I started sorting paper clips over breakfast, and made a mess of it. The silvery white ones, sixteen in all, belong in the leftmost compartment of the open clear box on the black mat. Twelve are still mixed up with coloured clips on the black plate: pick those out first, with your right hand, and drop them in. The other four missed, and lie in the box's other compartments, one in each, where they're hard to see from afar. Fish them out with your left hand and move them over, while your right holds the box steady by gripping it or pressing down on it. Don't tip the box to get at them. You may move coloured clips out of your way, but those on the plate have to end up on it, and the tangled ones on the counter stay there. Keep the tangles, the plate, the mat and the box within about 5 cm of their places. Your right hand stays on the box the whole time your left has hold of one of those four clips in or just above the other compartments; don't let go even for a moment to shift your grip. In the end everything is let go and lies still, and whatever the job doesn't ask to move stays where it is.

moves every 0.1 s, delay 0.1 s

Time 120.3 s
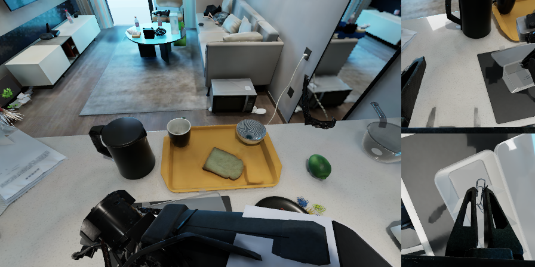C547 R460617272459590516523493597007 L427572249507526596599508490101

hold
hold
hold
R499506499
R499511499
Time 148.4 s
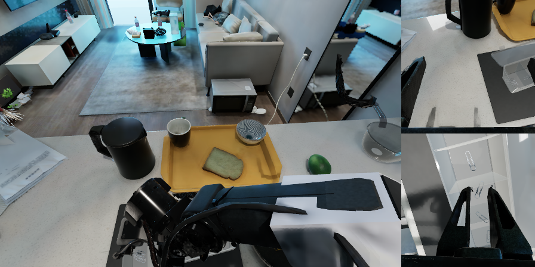C547 R487618275472596509504492600016 L427572249507526596599508490101

R573498510499493492500
R573496512500494492500
R573497512500493492500
R573499511499493492500
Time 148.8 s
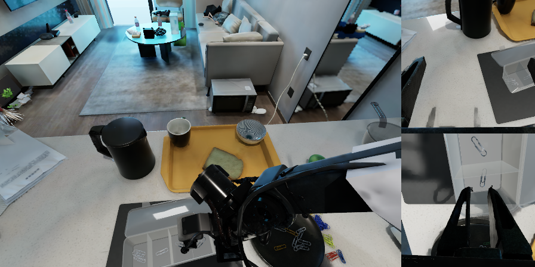C547 R515619279483598505489493599016 L427572249507526596599508490101

R571504511499494492500
R570508511499494492500
R567515510499494492500
R564520510499495492500
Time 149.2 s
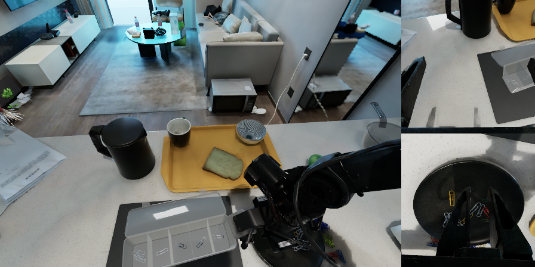C547 R542622283493600502476496597016 L427572249507526596599508490101

R562523509499494491500
R562525509499494491500
R554523507499495492500
R546520505499497493500
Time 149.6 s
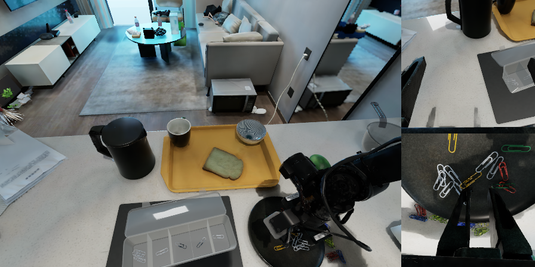C547 R565631287504600501465500594016 L427572249507526596599508490101

R531513503500498496500
R521509502500499497500
R511504500
R504502499
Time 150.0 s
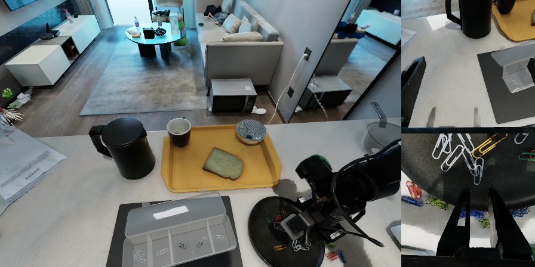C547 R574635288508600502463501593016 L427572249507526596599508490101

hold
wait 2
R499505499500499500500
R498510498499498500500
R499513497
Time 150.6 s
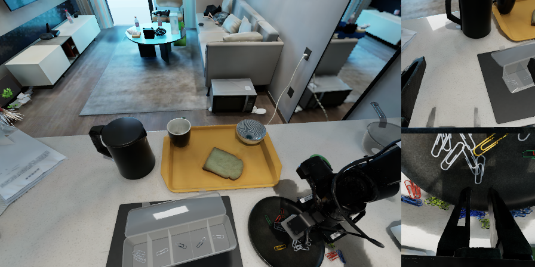C547 R574636288508600502462501592016 L427572249507526596599508490101

R499513498
R499509499
R500507499
R500505499500499500484
